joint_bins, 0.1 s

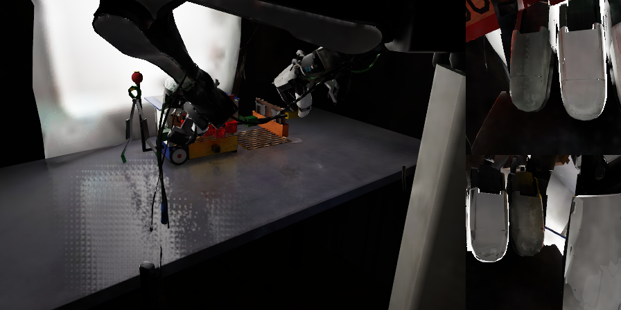R joints -25 -64 43 -85 -71 22, 432 -206 107, 15 9 -98, -97 19 -13, 13, tips 41 90 66, 42 50 71, 27 74 5, 41 73 -7, 56 69 -19. L joints 42 -64 51 135 63 -68, 484 126 113, 30 -57 -76, 86 -18 48, 35, tips 34 -103 74, 36 -43 77, 19 -74 13, 33 -75 -2, 47 -74 -14. Camera -288 583 412, 73 -56 -38, -61 -79 0

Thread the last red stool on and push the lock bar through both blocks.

130 124 130 129 126 127 0 128 128 128 128 128 128 128 128 128 128 128 128 128 128 128 128 128 128 128 128 128 0 128 128 128 128 128 128 128 128 128 128 128 128 128 128 128
